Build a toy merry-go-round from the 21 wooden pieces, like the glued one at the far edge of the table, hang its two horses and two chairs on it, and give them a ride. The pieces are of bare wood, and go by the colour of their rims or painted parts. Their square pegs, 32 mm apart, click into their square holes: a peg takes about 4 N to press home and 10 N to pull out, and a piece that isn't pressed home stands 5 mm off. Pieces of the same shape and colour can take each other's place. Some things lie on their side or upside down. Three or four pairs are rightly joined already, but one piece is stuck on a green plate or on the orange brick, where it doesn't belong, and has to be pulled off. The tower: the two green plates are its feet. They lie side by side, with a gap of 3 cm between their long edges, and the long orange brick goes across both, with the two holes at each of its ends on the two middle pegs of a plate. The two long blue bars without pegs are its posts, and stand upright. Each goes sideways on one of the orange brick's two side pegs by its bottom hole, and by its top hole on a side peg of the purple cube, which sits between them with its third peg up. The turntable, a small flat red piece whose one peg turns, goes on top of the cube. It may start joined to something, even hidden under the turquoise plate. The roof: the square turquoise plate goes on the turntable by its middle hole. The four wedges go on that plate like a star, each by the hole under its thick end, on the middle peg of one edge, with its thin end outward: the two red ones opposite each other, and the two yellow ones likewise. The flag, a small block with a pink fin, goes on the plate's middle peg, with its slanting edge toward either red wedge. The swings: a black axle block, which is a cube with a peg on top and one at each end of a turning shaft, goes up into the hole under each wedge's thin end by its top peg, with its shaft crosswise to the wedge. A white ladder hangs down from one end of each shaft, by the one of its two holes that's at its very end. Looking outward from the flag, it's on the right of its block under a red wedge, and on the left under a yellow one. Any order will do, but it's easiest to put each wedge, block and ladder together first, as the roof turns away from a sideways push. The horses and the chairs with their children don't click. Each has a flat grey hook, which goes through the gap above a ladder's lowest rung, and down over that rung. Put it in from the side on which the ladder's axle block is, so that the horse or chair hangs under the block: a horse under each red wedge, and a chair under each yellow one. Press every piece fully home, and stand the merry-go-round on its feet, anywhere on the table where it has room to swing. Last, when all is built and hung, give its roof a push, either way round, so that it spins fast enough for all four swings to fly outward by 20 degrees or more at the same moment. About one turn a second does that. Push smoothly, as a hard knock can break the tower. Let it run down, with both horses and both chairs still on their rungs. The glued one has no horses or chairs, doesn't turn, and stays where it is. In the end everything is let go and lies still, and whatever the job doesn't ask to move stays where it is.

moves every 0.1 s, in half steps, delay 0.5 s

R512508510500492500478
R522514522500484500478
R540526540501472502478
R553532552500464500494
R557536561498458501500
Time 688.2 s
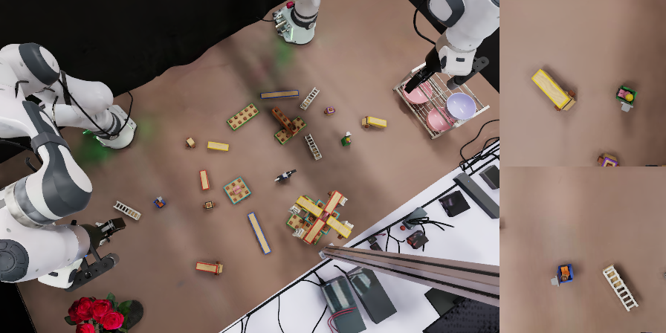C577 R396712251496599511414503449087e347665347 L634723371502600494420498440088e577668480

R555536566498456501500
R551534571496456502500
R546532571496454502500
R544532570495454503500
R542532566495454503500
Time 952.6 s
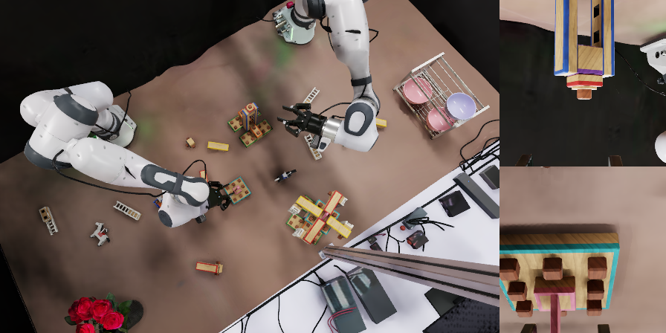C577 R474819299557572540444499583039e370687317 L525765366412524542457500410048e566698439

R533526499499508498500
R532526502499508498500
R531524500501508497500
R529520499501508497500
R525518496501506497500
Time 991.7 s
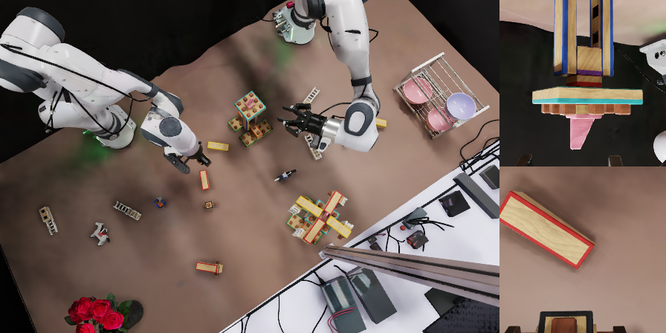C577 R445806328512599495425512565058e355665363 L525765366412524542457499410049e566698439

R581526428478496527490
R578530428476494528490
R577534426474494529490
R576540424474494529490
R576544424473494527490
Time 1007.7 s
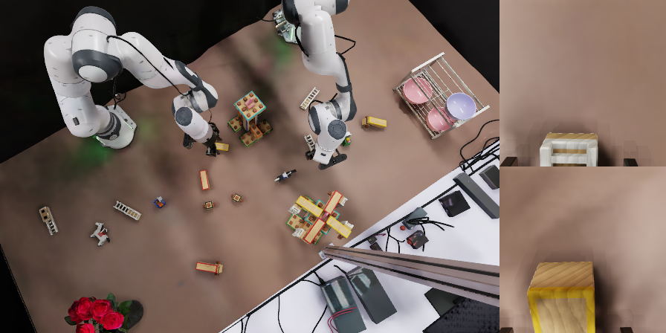C577 R459834352526597497510500599066e387681380 L575835342501600500408501460066e549702437

hold
hold
hold
R501502502500498500460 L498498501500500500460
R501502502500498500460 L498498501500500500460
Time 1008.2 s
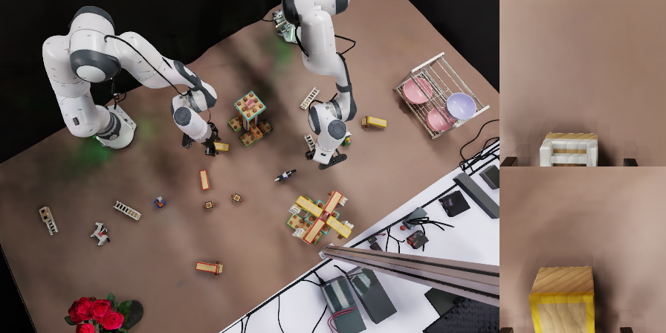C577 R458833352525597497510500599066e386680380 L575835342501600500408501460066e549702437

R500502500500500500460 L498498501500500500460
R500502500500500500460 L498498501500500500460
R500502500500500500467 L498498501500500500468
R502502499500500500468 L500498500500500500468
R502502499500500500468 L500498500500500500469
L500498500
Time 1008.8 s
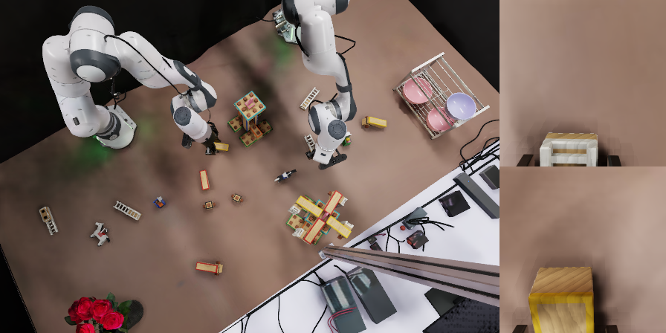C577 R457833352525597497510500599041e386680380 L575835342501600500408501460039e549702437

L500498500
L500498500
L500498500
L500498500
L500498500
hold
L501500502
R502482499 L501500502
R502462499 L501500502
R502444499500494500490
R496428502503490501490
R493420499503482501490
R492418493504474500490
R499416476504466500490
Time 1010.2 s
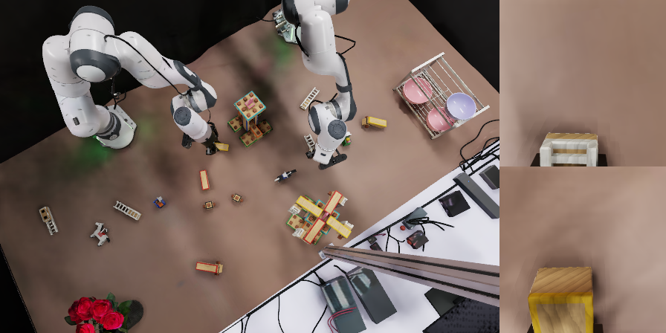C577 R457833352525597497510500599032e386680380 L575835342501600500408501460032e549702437

R505416462504458500490
R513422446504454500490
R520430437504450500490
R517448453504464498490
R526458445502464499490
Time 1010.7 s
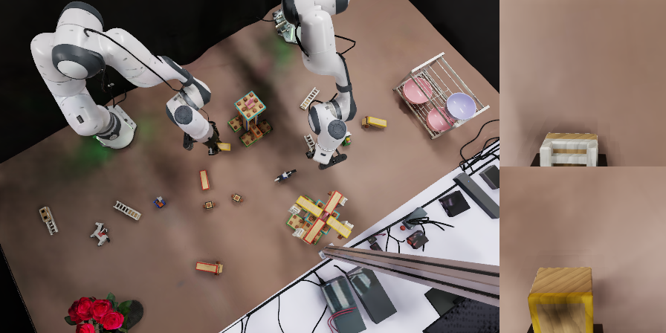C577 R461823349525597498500502600032e378675379 L575835342501600500408501460032e549702437

R531466437499460498490
R538474425498454501490
R545478411496452500490
R547490401495452503490
R549504397493452504490
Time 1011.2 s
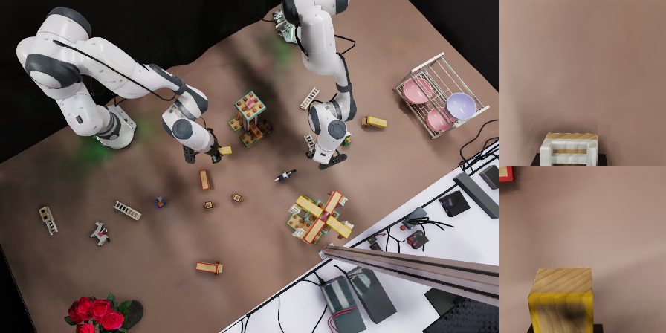C577 R463811339525597507475499597032e371670369 L575835342501600500408501460032e549702437

R552516398492452506490
R553524400492452506490
R555528399492452506490
R554528402492452506490
R543526425494466505490e571552467
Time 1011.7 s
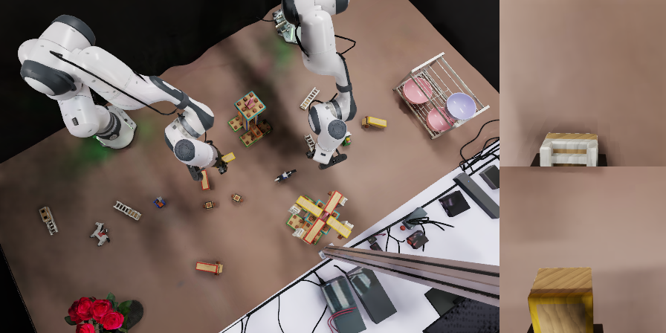C577 R468805326525596516450498586032e373671364 L575835342501600500408501460032e549702437

R540524433494470505490e561550465
R533522441495472507490
R528518444495472507490
R520518450495478507490
R517518453495480507490
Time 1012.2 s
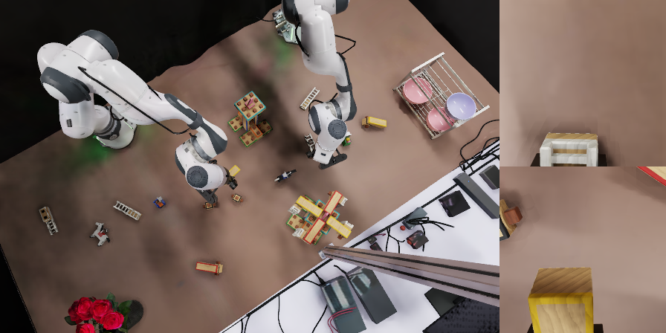C577 R475804310520596521427500568032e383677360 L575835342501600500408501460032e550702437

R513520458494482510490
R511520463494484510490
R509520464494486510490
R508520467496488509490
R506520468496488509490
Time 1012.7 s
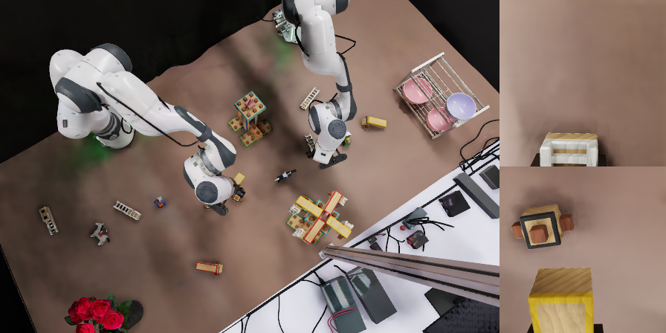C577 R480805302518596523418502557032e390682355 L575835342501600500408501460032e550702437

R505520466495488507490
R504520469493488508490
R503520474494492510490
R499520480494494510490
R498520483496496509490
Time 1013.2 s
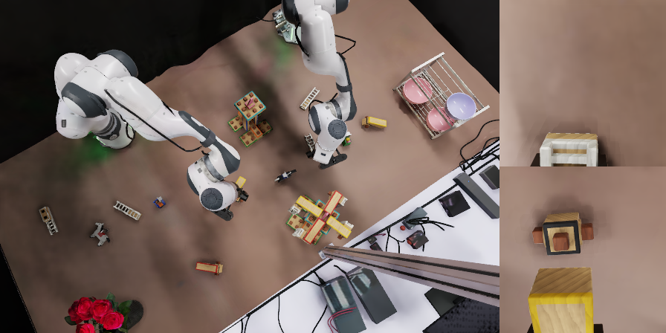C577 R482805298516596525413502550032e393685353 L575835342501600500408501460032e550702437

R496520484496496509490
R496518484496496509490
R499516485495498507490
R502512490496500506490
R502506495
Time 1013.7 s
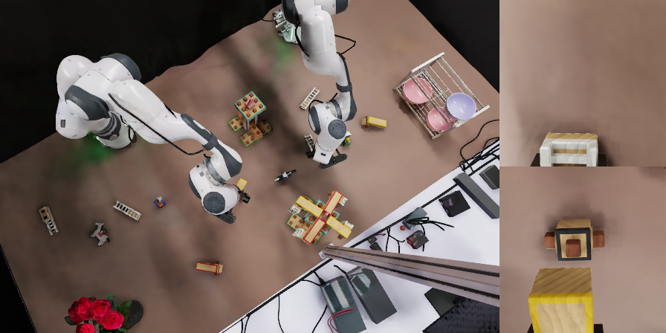C577 R483805296515596525412502547032e394687351 L575835342501600500408501460032e550702437

hold
R501496502
R499494503
R497496504
R497496504
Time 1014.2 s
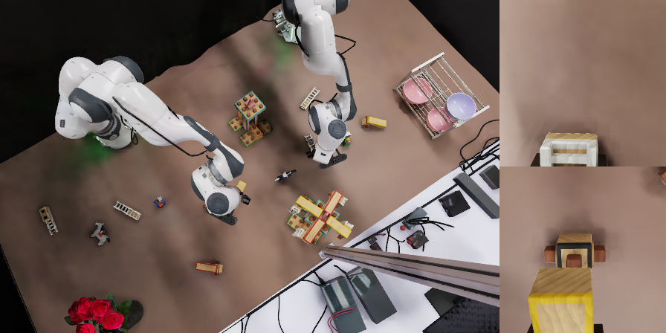C577 R483808293511597523410500544032e396689350 L575835342501600500408501460032e550702437

R497496504
R497496504
R497496504
R497496504
R497496504
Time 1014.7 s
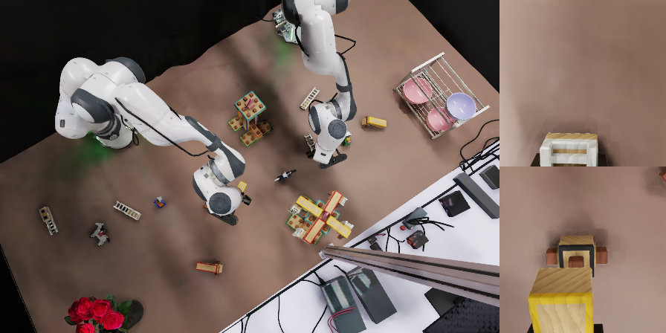C577 R483808293511597523411499545032e396689350 L575835342501600500408501460032e550702437

R497496504
R497496504
R497496504
R497496504
R497496504
R496498502
R496498502
R496500502
R496502502
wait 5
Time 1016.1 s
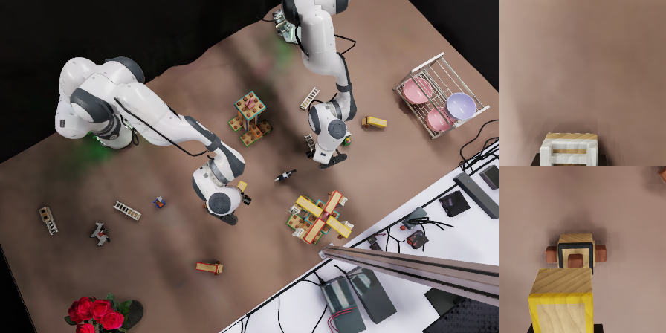C577 R483807293511597523411499545032e396689350 L575835342501600500408501460032e550702437

R496506491
R491510482
R484520468
R479528453
R475538441
R476546438500498496490
R488544450
R497548459
R507550470
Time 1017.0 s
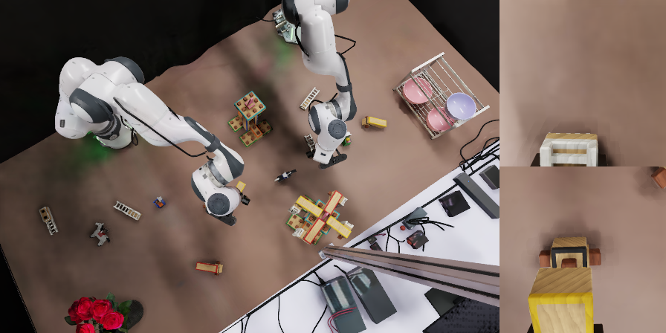C577 R481808293510597523411498546032e396689350 L575835342501600500408501460032e550702437

R514548475
R519548479
R521546483
R523542484501500493490
R523540484501500493490
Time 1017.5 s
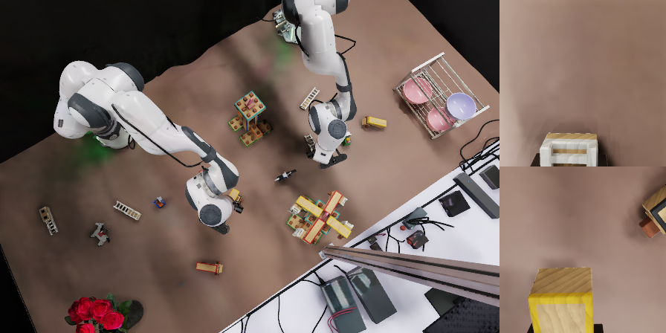C577 R475812286510597524411498546032e396690346 L575835342501600500408501460032e550702437

R522538482501500493490
R524536481501500493490
R524536481501500493490
R524534481501500493490
R526532480501500493490
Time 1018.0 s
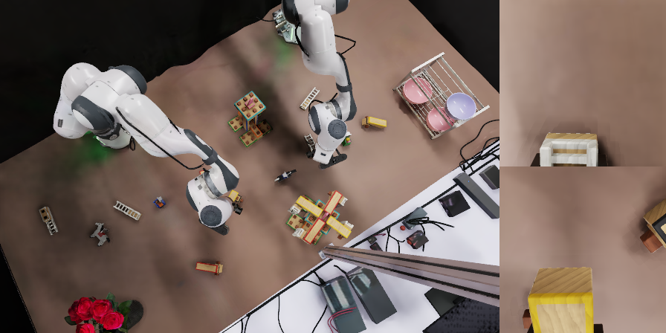C577 R474816285509597523411497545032e397692346 L575835342501600500408501460032e550702437

R527528482501500493490
R527526482501500493490
R529524481501500493490
R528524479500500491490
R524524481499502494490
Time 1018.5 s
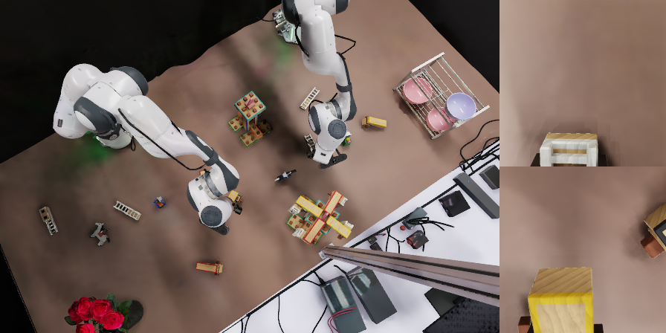C577 R474818285508597523411497545032e398693345 L575835342501600500408501460032e550702437

R515520486
R508512494
R504502500
R502494504
R497492504
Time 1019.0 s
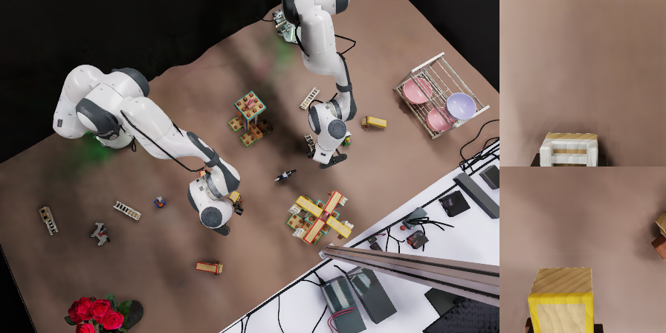C577 R476820284511597524411499545032e399694345 L575835342501600500408501460032e550702437

R496494504
R496494504
R496494504
R496494504
R496494504
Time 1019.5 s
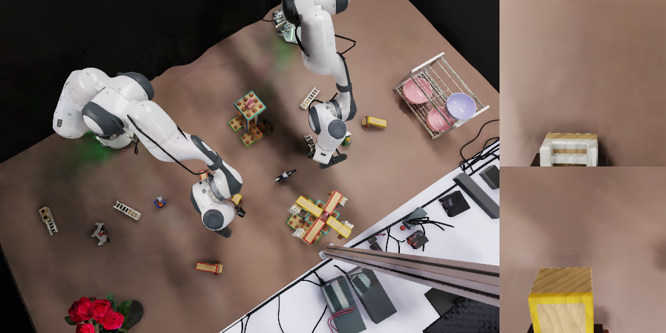C577 R478823282512597523411500545032e401697344 L575835342501600500408501460032e550702437

R496494504
R496494504
R496494504
R496494504
R495496503
R495498503
R496500502
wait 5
R502504499
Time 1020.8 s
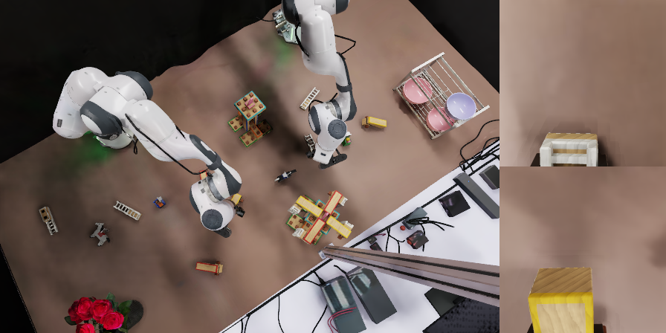C577 R477822283512596523411500546032e400696344 L575835342501600500408501460032e550702437

R501504497
R501506497
R501506497
R501508497
R501508497
R501510497
R501508497
R501508497
R503508496
R503508496
R503508496
R504508498
R504508498
R504508498
R504506498
R504506498
R504504498
R504502498
R504502498
R504502498
R504502498
R504502498
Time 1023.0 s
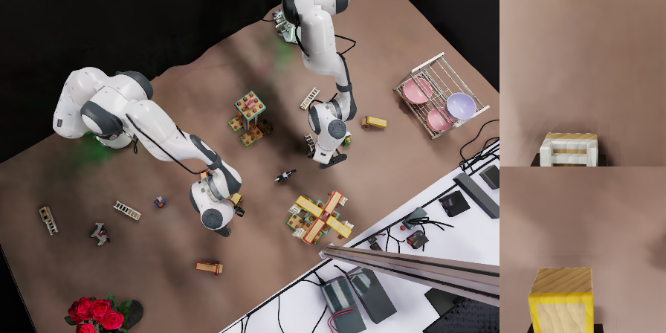C577 R477823283512597523411500546032e400696344 L575835342501600500408501460032e550702437

R504502498
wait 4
R496502500
R496502500
R496502500
R494502501
R494502501
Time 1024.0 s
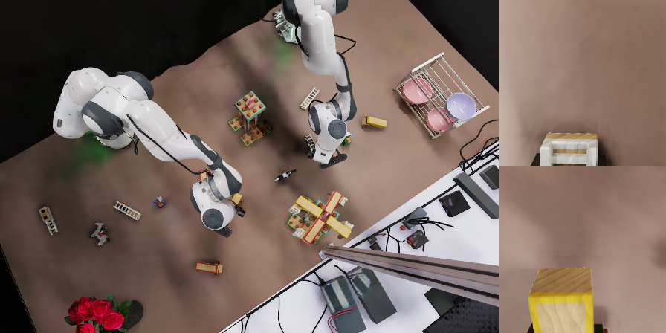C577 R478823283512597523411500546032e401697344 L575835342501600500408501460032e550702437

R494502501
R496500502
R498496501
R500494500
R500496500
R500498500
R500500500
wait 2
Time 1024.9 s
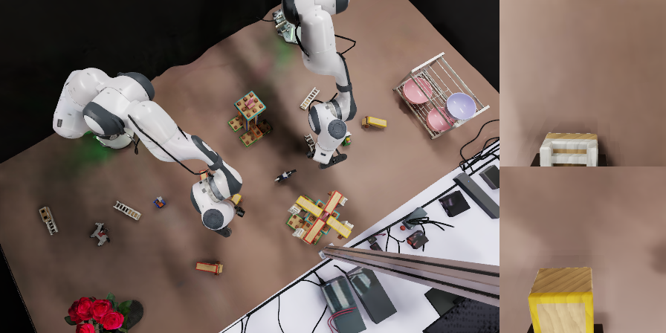C577 R477824283511597523411499546032e401698344 L575835342501600500408501460032e550702437

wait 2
R500502500
R500504500
R500510500498498501490
R500516500
R500522500495498503490
R500528500493498504490
R500534500493498504490
R498536501491498504490
R498536501493498504490
R498536501493498504490
R498536501494498505490
R498536501494498505490
R498536501494498505490
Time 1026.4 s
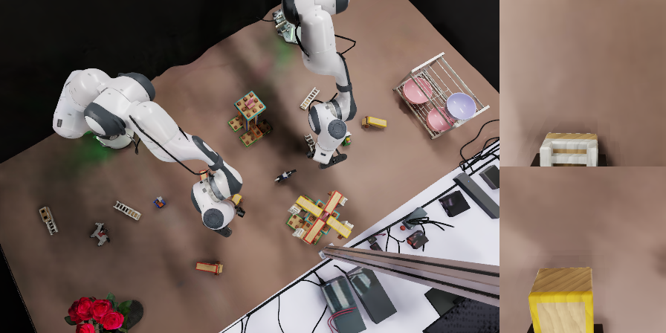C577 R477826283511597522411500546032e402698344 L575835342501600500408501460032e550702437

R498536501494498505490
R498516501497498504490
R498498501501498502490
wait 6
L500482500
R499500498500500500490 L500464500
R499482498 L497442499
R498464496 L496422502497500499490
R499442498500504500490 L492406506495504498490
R500424500503506501490 L487396515494506496490
R502408513508514503490 L479384524490510494490
R503398523512520505490 L470374529487510493490
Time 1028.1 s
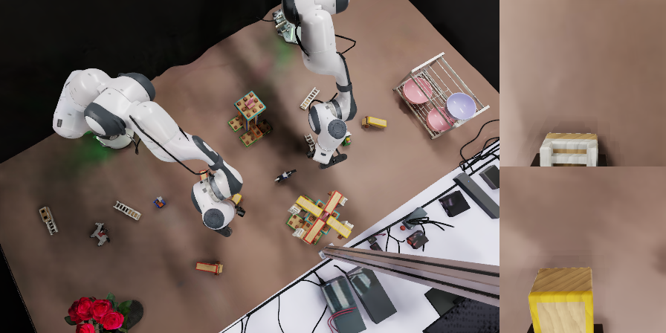C577 R477826283511597523411500545032e402698344 L575834342501600500408501460032e550701438

R507388537516526505490 L465368529482512491490
R510382547520530508490 L463366530482512491490
R514378555521532507490 L463366530480512492490
R516378559522534509490 L464368531480512492490
R519378560522536509490 L465370529480512492490
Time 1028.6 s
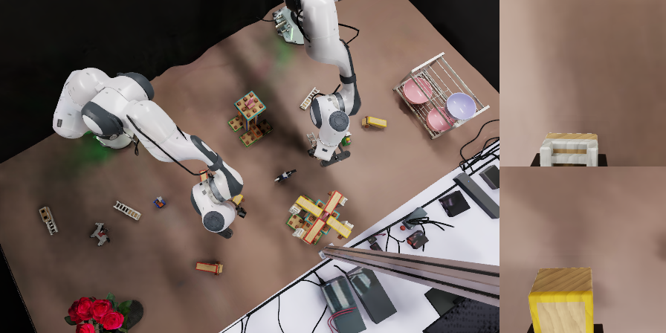C577 R479819282512596525412499547032e400696344 L574818339504600494407501464032e550693444

R520380562524536508490 L465372529480514492490
R522382563524536508490 L464372527481514494490
R525382564525538505490 L465374524481514494490
R530382565527538504490 L465374524481512494490
R530382565529540504490 L464374522479512495490
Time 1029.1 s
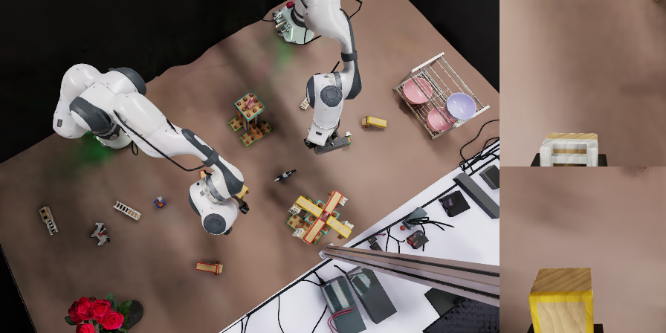C577 R484800290514592537421488560032e396691344 L568794340510598481404504471032e549679459

R530382565529540504490 L462374523479514495490
R530382565529540504490 L462376523479514495490
R529380566530538505490 L460376522482514496490
R529380566530538505490 L456378524482514496490
R529380566530538505490e452460511 L453382526484514495490
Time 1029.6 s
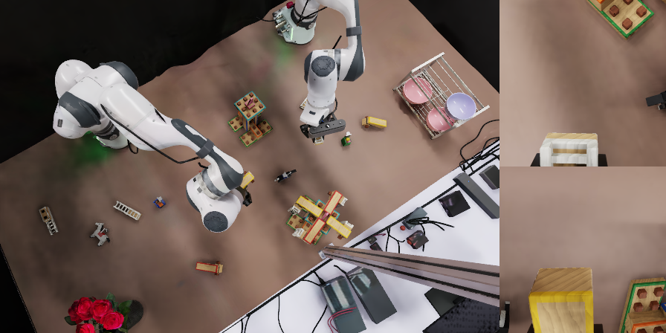C577 R489782300518587547435475572032e392686346 L562770341515593467403509479032e553670474

R529380566530540505490e450460512 L446384527485514492490
R530378568530540505490 L440386528485512492490
R528376569531540504490 L436388528485512492490
R527378567531538504490 L428396527484512490490
R527380567531538504490 L425402524484512490490
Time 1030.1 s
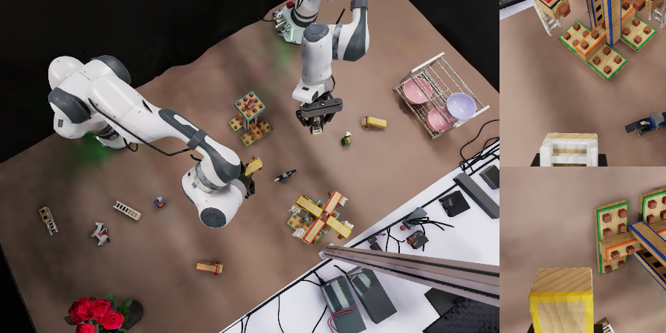C577 R495763311526579556452461578032e387682347 L555746341517586452402512487032e561665487

R522392563529536504490 L421420521487510491490
R521402559526534503490 L419434521488508490490
R515422548521528503490 L418456519488508490490
R511440539519524502490 L419472516488506490490
R504460530513518500490 L444484513492504493490
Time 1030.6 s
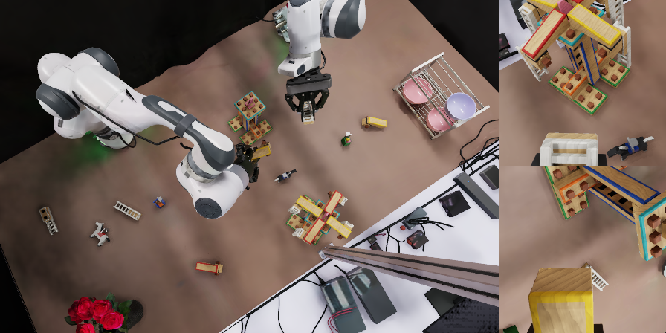C577 R502744321535571561470447579032e382677349 L543726344516578440401516495032e566663496

R501474520511516499490 L453496513495502494490
R496482515509512500490 L462506510496502496490
R496484513508512498490 L464512509496502496490
R496484513508510498490 L468512507
R496482513508510498490 L469512504496502497490
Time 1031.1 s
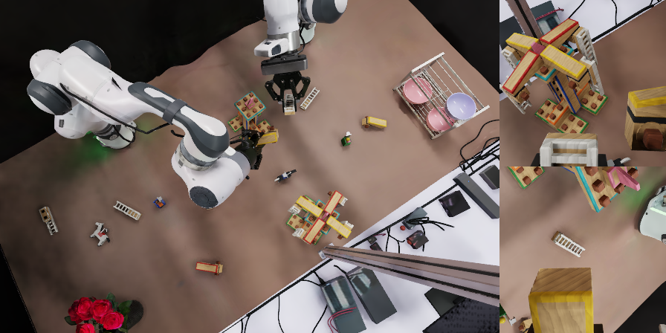C577 R506730328542565563482438576032e378675351 L526715346515571431402521500032e566663499

R492486515506508499490 L473512500
R491490513504506500490 L475512499496502497490
R493498508 L474512497
R497502504 L480510496
R501506497 L480508496496502497490
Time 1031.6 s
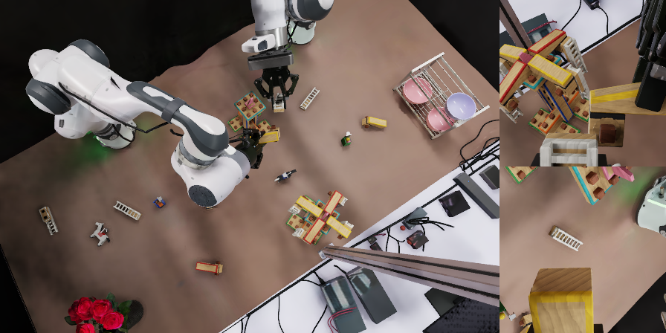C577 R507729329544564563484436575032e377674352 L519716348515568428403523501032e565663500

R504506496 L480508496
R504504496 L480508496
R507502496 L485508496
R507502496 L488506495
R507502496 L493504495
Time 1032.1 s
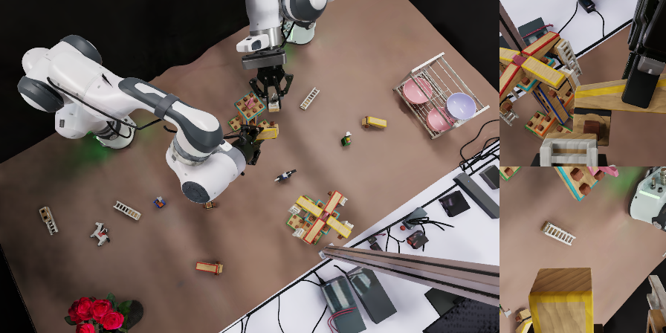C577 R505727331546562564486434574032e373672353 L516717349515566427403524502032e564663499

R507502496 L493502495
R507502496 L495502494
R507502496 L495502494
R507502496 L496500496
R505502497 L496498496
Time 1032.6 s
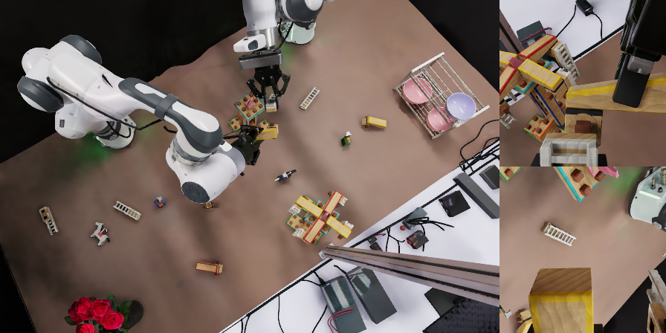C577 R505727331546562564486434574032e373672353 L514718349515565426403525502032e564663499

R504502496 L498496496
R503502496 L500494496
L500496496
L501498497
hold
R497498499
R497498499
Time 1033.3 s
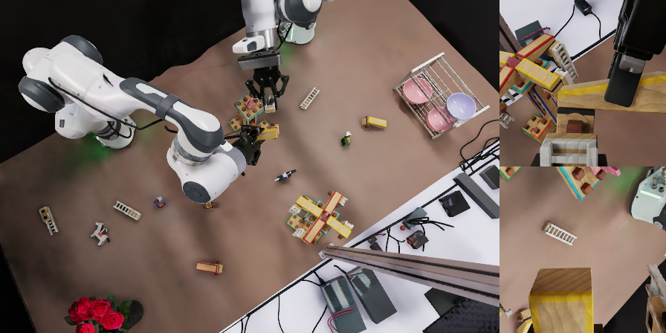C577 R506727331546562563486434574032e374672353 L513719349515566426403525503032e563663499

hold
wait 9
L505506493
L507512487
L508518480
L506522477
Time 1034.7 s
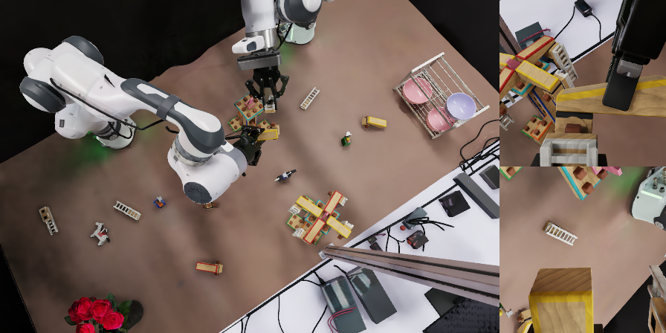C577 R506727330546562563486435574032e374672352 L513719348515565426403525502032e563663498

L502518477
L499514476
L499512476
L499506480
L500506482
L500506482
L498508483
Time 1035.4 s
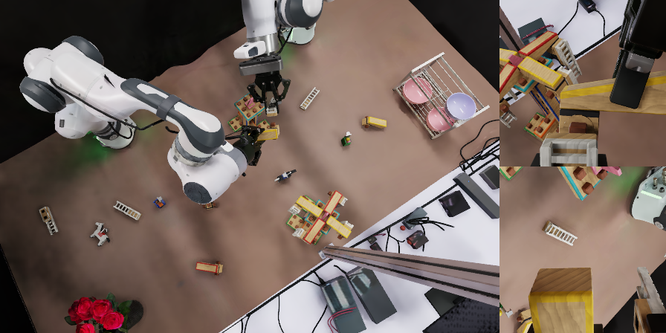C577 R506727330546562563486435574032e374672352 L515722347517566427403526502032e562663496

L498508483
L499506485
L499504485
L500502487
L499502489
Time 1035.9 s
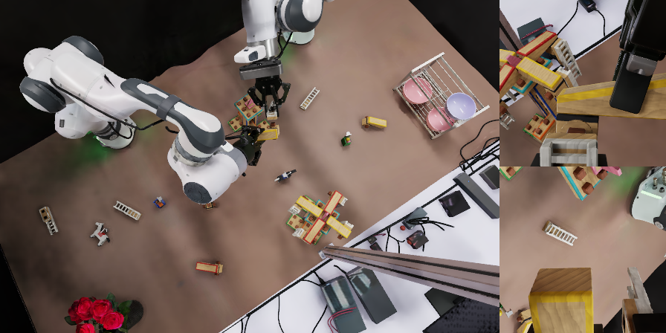C577 R506727330546562563486435574032e374672352 L515723344517566427404526502032e561663495

L497500490
L498500492
L498500492
L498500492
L499500494
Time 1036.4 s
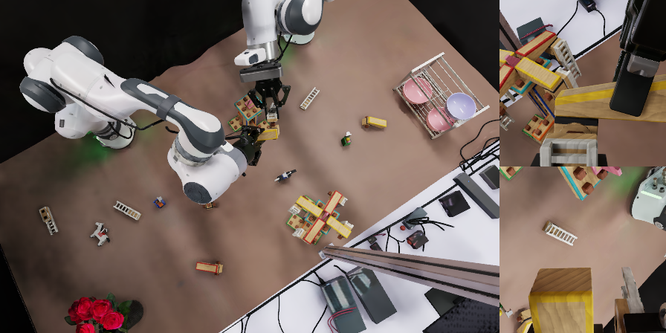C577 R506727330546562563486435574032e374672352 L515724343517566427404526502032e560664494

L500502496
hold
hold
hold
hold
hold
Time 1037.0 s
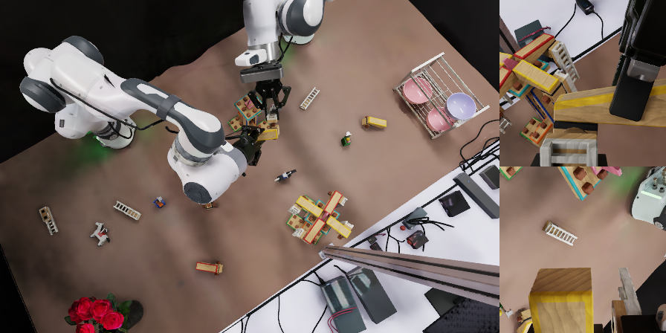C577 R506727330546562563486435574032e374672352 L515724342516565426403525502032e560664493

L498498501
L499500498
hold
L499502498
L501502497
L500504496
L500504496
L500504496
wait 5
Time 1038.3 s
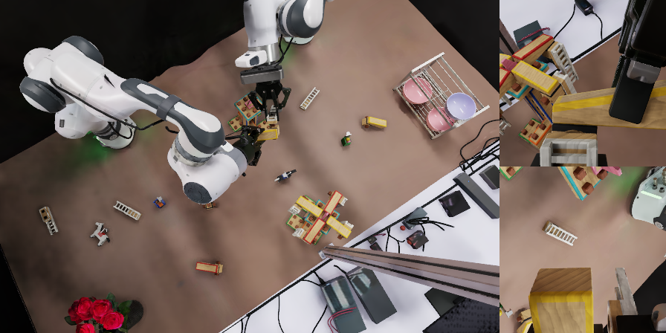C577 R506727330546562563486435574032e374672352 L515725342515565426403525502032e559664493

hold
L501500497
L501502497
L501504497
L500504496
L500504496
L500504496
L500502496
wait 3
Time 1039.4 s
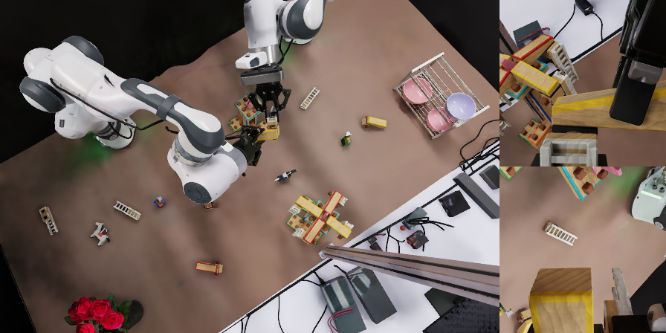C577 R506727330546562563486435574032e374672352 L515725341515565426403525502032e559664492

hold
R497500499 L501502497
L501504497
R498498501502498499490 L503508492
R497496504503496496490 L503512487502500499490
R496492509504494496490 L504516485
R497486517506492495490 L506520481
R496484524506492495490 L508524480
R498480528506492495490 L512528479
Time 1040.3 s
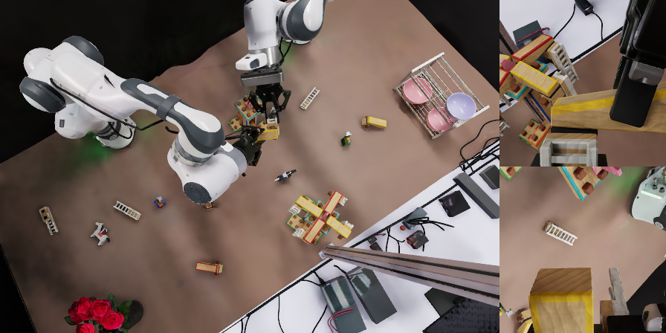C577 R506727330546562563486435574032e374672352 L515726340515565426403525502032e558664491

R498482528507494496490 L511524481
R500482531507494496490 L513524485
R501482533507494496490 L512524487
R502482535507492496490 L513524489
R502480535507492496490 L513524489
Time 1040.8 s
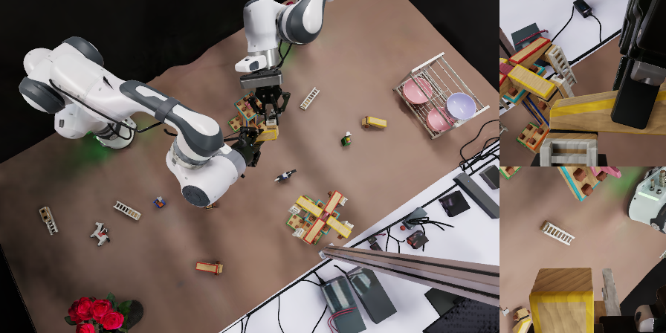C577 R505727329546561564484434574032e374672352 L514726338515565425403525503032e557664490

R502480535507492496490 L513524489
R503486528504496498490 L511518495
R503490523503498501490 L510514502
R504496518501502502490 L509510504
R505498515500504504490 L509506509
R506500513 L509502513
R507504510 L506498517
R506504508 L506496521
R506504508 L506496521
R506504508 L506496521
R506504508 L506496521
R506504508 L506496521
R506504508 L505496520
R504504504 L504496518
R503506501 L503496514
R500506496 L500496509
